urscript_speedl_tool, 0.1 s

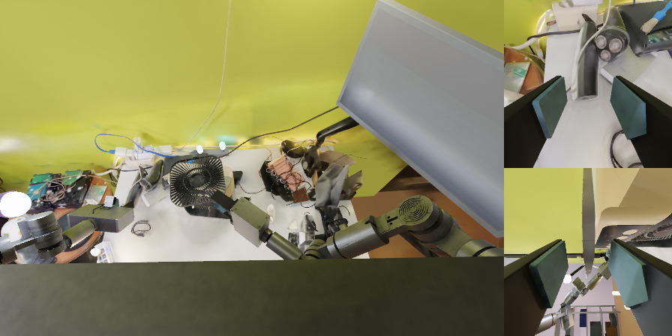R -95 593 268, -80 0 60, 0 100 0, 40. L -455 772 335, 7 70 71, 100 0 -10, 47. Base. Camera 836, -1 85 53, 100 1 0

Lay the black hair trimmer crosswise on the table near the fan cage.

speedl(in_tool([0.002, -0.004, -0.058, 0.00, 0.00, 0.00]), a=5) # right
rq_move(130) # right
speedl(in_tool([0.000, 0.000, 0.000, 0.00, 0.00, 0.00]), a=5) # left
rq_move(113) # left
set_base([0.000, 0.000, 0.00])
